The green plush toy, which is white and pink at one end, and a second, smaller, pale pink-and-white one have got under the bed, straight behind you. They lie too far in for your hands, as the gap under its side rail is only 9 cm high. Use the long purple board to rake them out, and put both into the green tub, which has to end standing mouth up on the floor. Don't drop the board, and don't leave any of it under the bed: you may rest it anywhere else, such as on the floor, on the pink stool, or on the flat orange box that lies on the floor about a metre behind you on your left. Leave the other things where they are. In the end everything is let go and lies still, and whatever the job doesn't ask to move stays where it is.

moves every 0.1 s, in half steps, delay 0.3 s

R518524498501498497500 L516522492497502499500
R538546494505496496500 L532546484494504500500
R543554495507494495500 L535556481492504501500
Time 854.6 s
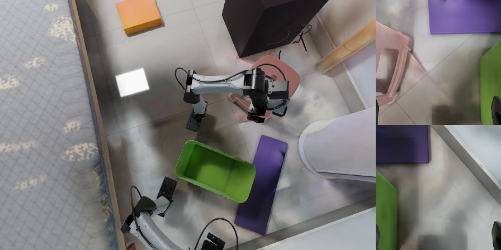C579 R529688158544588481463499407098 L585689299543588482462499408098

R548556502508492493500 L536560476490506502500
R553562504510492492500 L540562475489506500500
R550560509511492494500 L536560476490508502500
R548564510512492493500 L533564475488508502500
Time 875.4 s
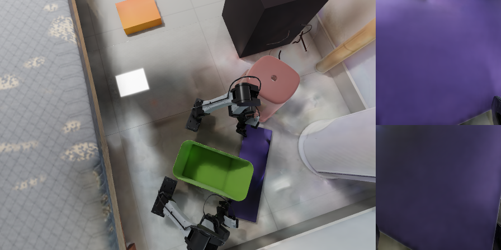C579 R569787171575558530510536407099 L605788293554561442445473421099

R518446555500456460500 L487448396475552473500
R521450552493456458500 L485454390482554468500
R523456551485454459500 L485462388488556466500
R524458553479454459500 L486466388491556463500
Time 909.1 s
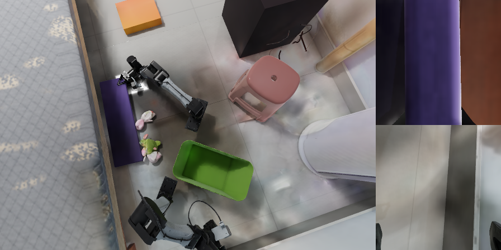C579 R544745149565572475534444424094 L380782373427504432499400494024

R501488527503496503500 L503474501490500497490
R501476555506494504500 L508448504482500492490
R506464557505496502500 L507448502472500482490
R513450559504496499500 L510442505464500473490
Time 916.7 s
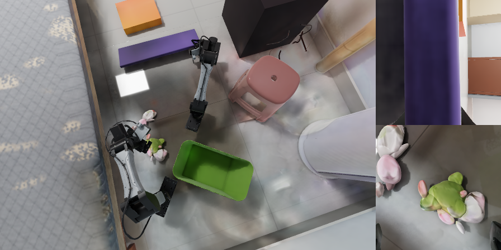C579 R441735276519594529585499447094 L509780458431526568491404527024

L509518501493506505490
L501516497493502505490
L497508497
L497502499
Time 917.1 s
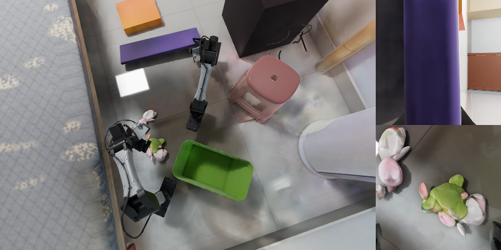C579 R440735277520593530585499447094 L512780460434526570491404528024

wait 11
R506506493498484501500 L497500499500500500516
R513510489496468500500 L497500499500500500516
R520518478491454499500 L497500499500500500535
R525516470489448498500 L498502501503500497522
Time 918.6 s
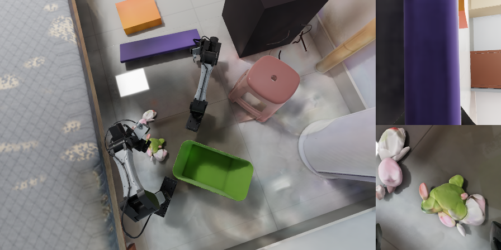C579 R440735277520593530585498447094 L512782460434527570493405530025

R529514468489446500500 L499504498495502493514
R527514469490444502500 L501506497484506491505
R526518467490442502500 L506502498476510487508
R524520466490440502500 L511482507479514484506
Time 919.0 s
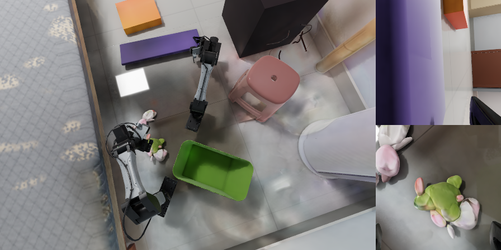C579 R442738275516594530594495465094 L512782460434527570495406532061

R521522465490440502500 L513480506477518483509
R520522463490440502500 L515480505474518482507
R520522463492440503500 L516482503472518481509
R519524463492438503500 L518482502473516480506
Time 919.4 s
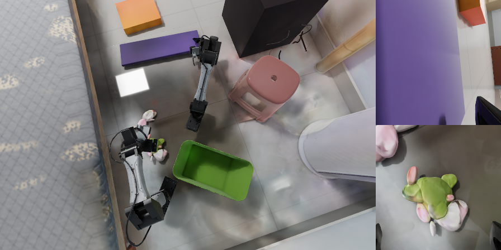C579 R446740272509596528599494490094 L512785457435539565496413549072

R518524461493438505500 L520484497476516481507
R517526460493438505500 L523484492479516482505
R517524460494438507500 L524486485479514484500
R515524460496438506500 L525488480480514486500
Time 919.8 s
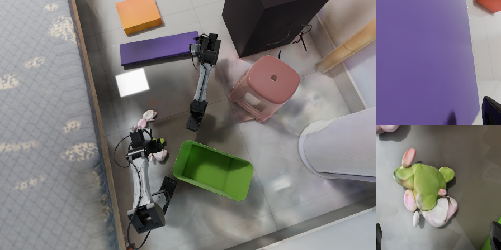C579 R450744267502597524598493517094 L513785456441555560497425566083

R513526461496438506500 L524486472489510487500
R513528459498438507500 L526484465495508487500
R512528457498438507500 L523484451496504489500
R512528457498438507500 L526486444498504490500
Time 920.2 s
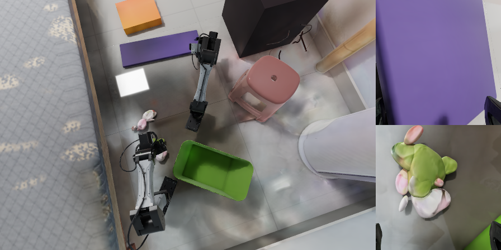C579 R455748262495598518589496546094 L514786452446565554499436577086

R509534460499442509500 L531482440502502489500
R506542464499446509500 L530476438504500488500
R499558468499454509500 L525454446505498490500
R492566473498464507500 L520442456507498489500
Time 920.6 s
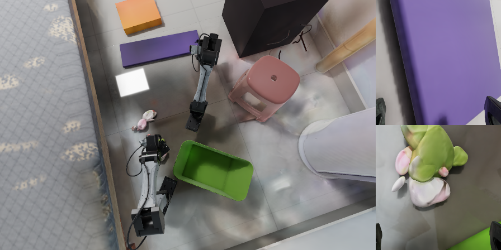C579 R458752258491599514575498566094 L515785445447567552501438579086

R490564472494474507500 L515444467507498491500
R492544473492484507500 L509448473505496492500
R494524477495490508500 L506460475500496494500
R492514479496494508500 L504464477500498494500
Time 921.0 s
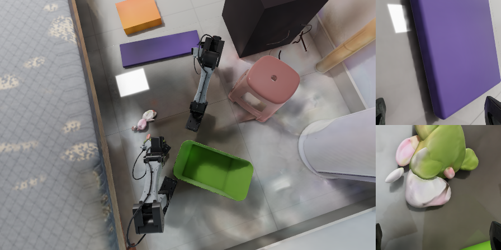C579 R459759256487598513560497580094 L519779438449567554500438578086

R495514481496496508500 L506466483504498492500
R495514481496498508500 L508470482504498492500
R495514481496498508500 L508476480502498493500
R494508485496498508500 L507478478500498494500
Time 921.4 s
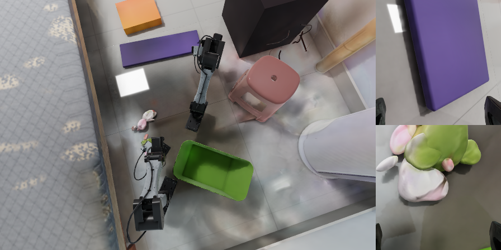C579 R458762255487598511556498583094 L519773437449567554500437578086

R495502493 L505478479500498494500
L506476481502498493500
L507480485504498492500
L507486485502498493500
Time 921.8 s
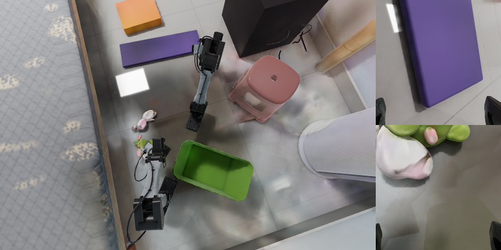C579 R458763253484598509555501583094 L519769436449567554500438578086

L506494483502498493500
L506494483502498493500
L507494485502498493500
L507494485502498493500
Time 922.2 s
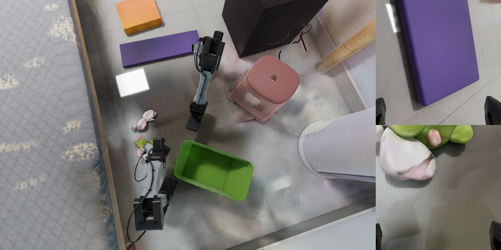C579 R457764253482598509555502583094 L519767436449567554500437578086

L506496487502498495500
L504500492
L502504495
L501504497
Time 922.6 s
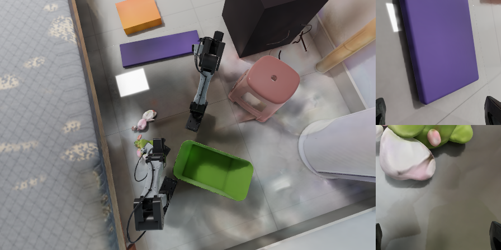C579 R457764253482598509555502583094 L519766435449567554499437577086

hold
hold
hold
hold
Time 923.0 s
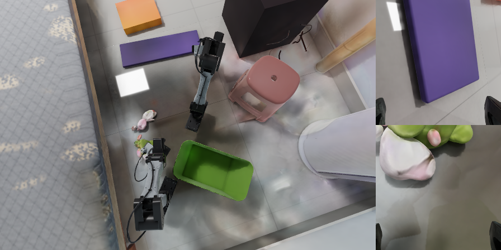C579 R457764253482598509555502583094 L520767434449568554497437577086

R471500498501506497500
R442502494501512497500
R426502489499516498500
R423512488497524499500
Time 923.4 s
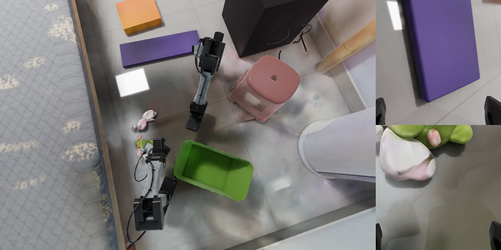C579 R457763253483598509555502583094 L520767434450568554497437577086

R426522489497526499500
R453522489495524498500
R475544490492520496500
R486564497492514495500
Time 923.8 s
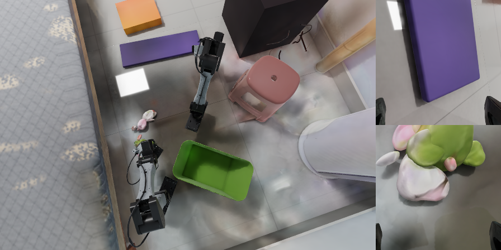C579 R445764253482598513557500582094 L520767434450568554497437577086

R489574493492508495500
R492574490491506493500
R497564491492504495500
R497558491492502495500
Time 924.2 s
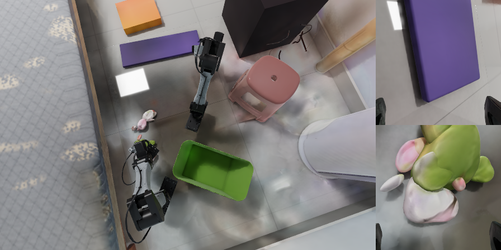C579 R439769254482597515563500577094 L520767434450568554497437577086

R497554491493502494500
R495554491493500494500
R495554491493500494500
R497554491493500494500
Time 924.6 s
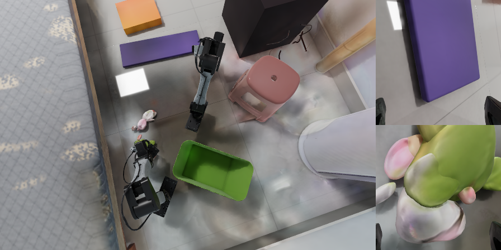C579 R438778254483597515565500576094 L520767434450568554497437577086

R498554490493502494500
R498554488493500494500
R499540485493500494500
R501526485493500494500
